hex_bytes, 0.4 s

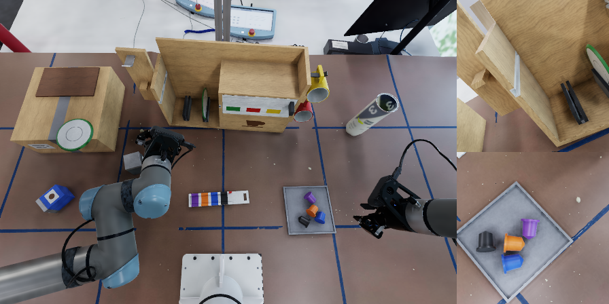R 412 658 50, -14 98 11, 64 0 77, 43. L -216 654 311, -17 53 83, 87 48 -13, 30. Camera 811, 2 94 34, 100 -2 0

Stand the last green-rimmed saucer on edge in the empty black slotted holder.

80080080080080080081F42048A7B1A6A85BC2EA98
